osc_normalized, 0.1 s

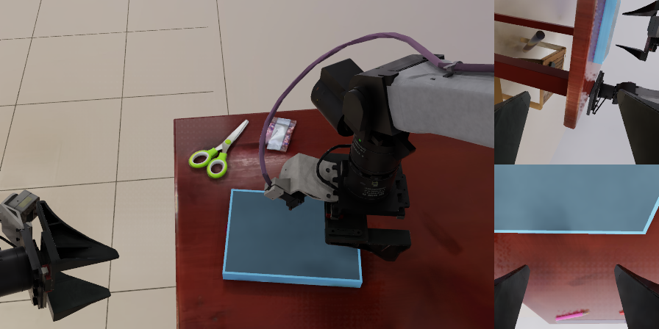R 260 -191 44, -3 -1 -100, 98 -17 -3, 87. L 245 190 11, 36 -87 -33, 14 -30 95, 87. Camera -85 27 653, 61 -6 -79, -10 -100 0

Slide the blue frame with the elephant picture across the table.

[-0.002, -0.002, 0.000, 0.000, 0.000, 0.000, -1.00, 0.000, 0.000, 0.000, -0.006, 0.004, 0.000, -1.00]
